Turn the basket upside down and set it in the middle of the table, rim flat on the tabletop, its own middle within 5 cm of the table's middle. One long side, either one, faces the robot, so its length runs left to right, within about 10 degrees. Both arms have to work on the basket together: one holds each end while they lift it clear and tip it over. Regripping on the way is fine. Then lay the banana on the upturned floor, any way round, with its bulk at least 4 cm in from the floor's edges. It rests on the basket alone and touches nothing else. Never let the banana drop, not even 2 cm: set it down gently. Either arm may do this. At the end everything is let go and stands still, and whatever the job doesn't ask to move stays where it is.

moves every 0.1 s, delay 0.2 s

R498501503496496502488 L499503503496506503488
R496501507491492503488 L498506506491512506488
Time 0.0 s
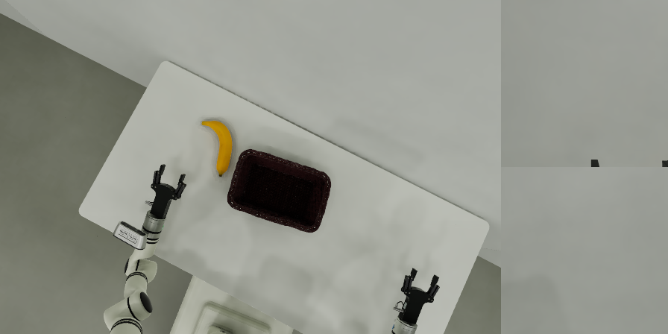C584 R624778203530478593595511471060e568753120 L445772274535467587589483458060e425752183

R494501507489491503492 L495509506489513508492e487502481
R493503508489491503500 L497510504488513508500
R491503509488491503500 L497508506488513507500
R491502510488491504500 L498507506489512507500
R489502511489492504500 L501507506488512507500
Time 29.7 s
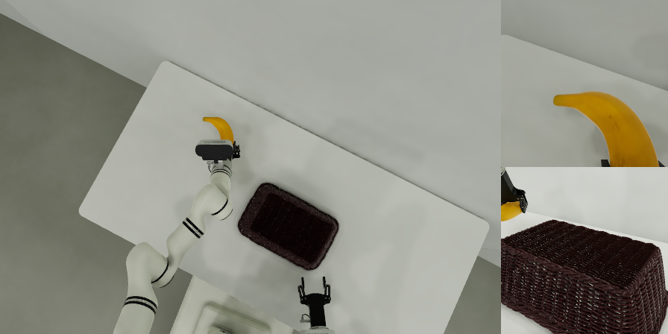C584 R549805195499551586600495504059e547739077 L481804300503580560600500496041e442734212

L500485492500517500490
L502486491499517500490
L504487490499517500490
L505487489500518499490
L507488487500518499490
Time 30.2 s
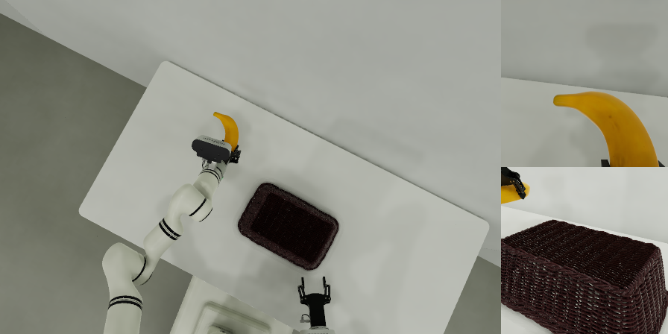C584 R549805195499551586600495504059e547739077 L484794296521580556594500465041e429734213

L508489486500517500490
L511490484500518500490
L512491483500518499490
L513493482500517499490e494498500
L514494480499518500490e498498501
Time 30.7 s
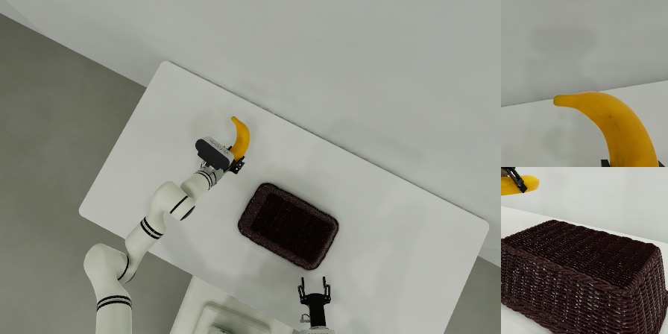C584 R549805195499551586600495504059e547739077 L489788288539580546576500435041e421730214

L516495476499518500490
L517495476499518499490
L518496476499518499490
L518497475499518500490
L520498474500518500490
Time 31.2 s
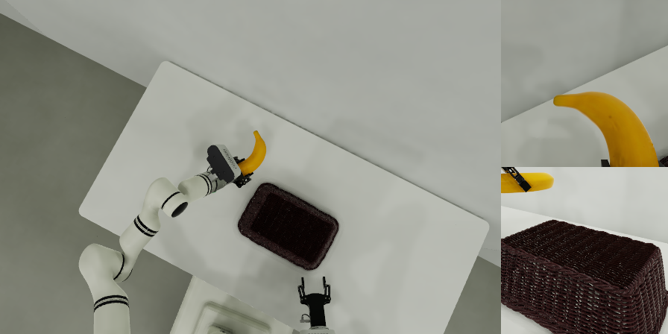C584 R549805195499551586600495504059e547739077 L497785277552580530550500413041e419729215

L520499473500518500490
L520500472499518500490
L522501471499519499490
L522502471499519499490
L522502469499518500490
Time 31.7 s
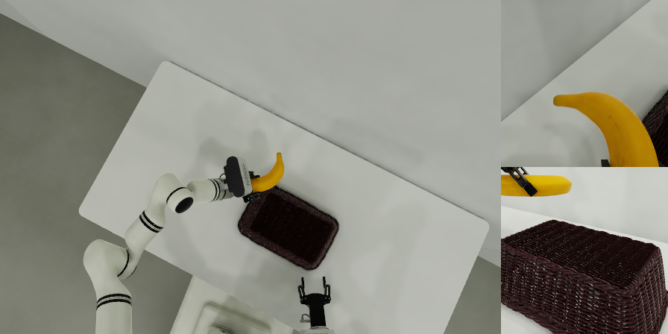C584 R549805195499551586600495504059e547739077 L507785264559580512518501402041e423727217

L523502470499518500490
L522503471499519499490
L521505471499519499490
L521505471499519500490
L520506473499519500490
